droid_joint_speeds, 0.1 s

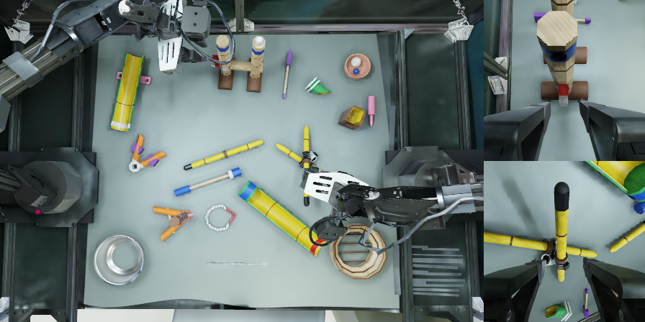R joints 8 -14 48 -27 44 -51, 31 -177 85, 27 29 -92, 16 93 34, 40. L joints 50 13 7 -34 51 71, 308 85 142, -2 -58 -82, -100 8 -3, 26. Camera 3 -2 854, 7 0 -100, 0 -100 0

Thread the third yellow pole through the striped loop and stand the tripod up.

[-0.04, 0.02, 0.06, 0.02, -0.11, 0.01, 0.32, 0.00, 0.00, 0.00, 0.00, 0.00, 0.00, 0.57]
